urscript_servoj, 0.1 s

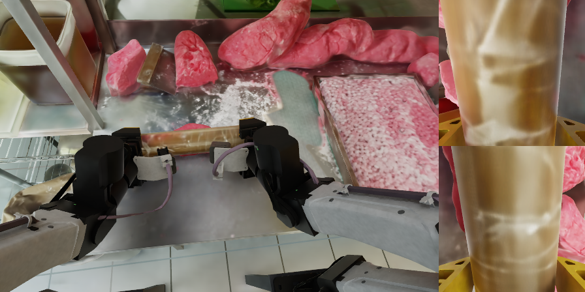R joints 26 84 20 31 12 -77, 332 -105 62, 83 18 -53, 54 1 84, 58. L joints -19 82 18 29 -6 77, 328 138 53, 81 -16 -57, -58 -2 -82, 58. Camera 58 5 561, 45 -9 -89, -10 -99 5
servoj([0.4523, 1.4718, 0.3476, 0.5463, 0.2029, -1.3407]) # right
rq_move(97) # right
servoj([-0.3373, 1.4295, 0.3089, 0.5089, -0.1070, 1.3525]) # left
rq_move(97) # left

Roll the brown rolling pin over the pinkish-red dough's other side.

servoj([0.4632, 1.5011, 0.3055, 0.6122, 0.2381, -1.3602]) # right
rq_move(208) # right
servoj([-0.3463, 1.4439, 0.2625, 0.5998, -0.1375, 1.3956]) # left
rq_move(206) # left
